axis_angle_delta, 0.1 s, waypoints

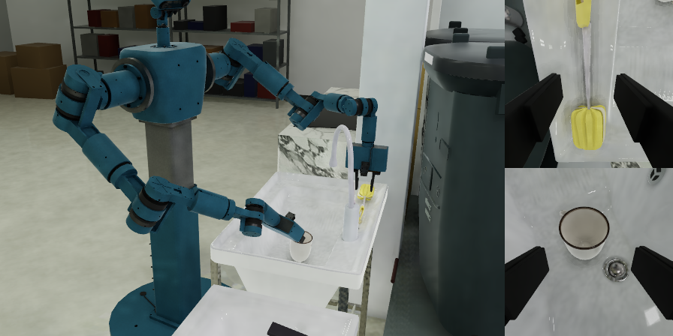R 486 32 -41, 5 75 -66, 98 -15 -10, 72. L 629 321 63, 1 -3 -100, -98 -20 0, 45. Base. Camera 1166 -1366 765, -48 81 -34, 86 51 0

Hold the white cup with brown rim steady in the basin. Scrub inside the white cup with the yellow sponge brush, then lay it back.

right position: 0.0 0.0 0.0; rotation: 0.89 -0.03 0.46 0.2
left position: 0.0 0.0 0.1; rotation: -0.62 0.38 -0.69 0.3; gripper: 4.3
base: 0.0 0.0 0.0
